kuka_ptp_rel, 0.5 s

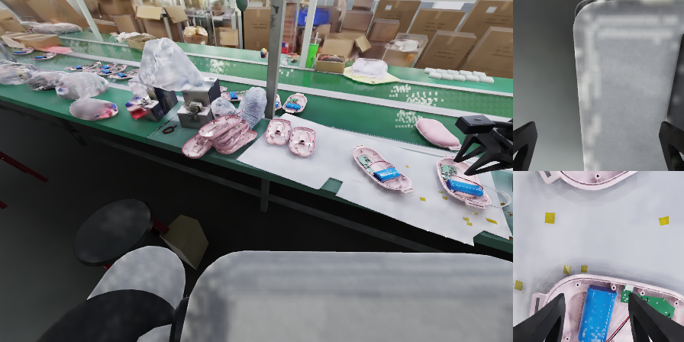R joints -63 96 -61 -94 19 -5 -75, 390 -460 96, 4 23 -97, 98 -20 -1, 45. L joints 48 16 0 -105 -1 52 -1, 146 200 -449, 5 2 -100, -2 -100 -2, 89. Torso joints 455. Base. Camera 61 62 413, 69 1 -72, 1 -100 0

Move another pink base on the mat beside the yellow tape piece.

R: PTP_REL {A1 2.05, A2 -10.22, A3 3.78, A4 0.52, A5 5.62, A6 -16.00, A7 -8.78}
R: GRIP(45.7)
SET_base({forward 0.0, left 0.0, turn_left 0.05})
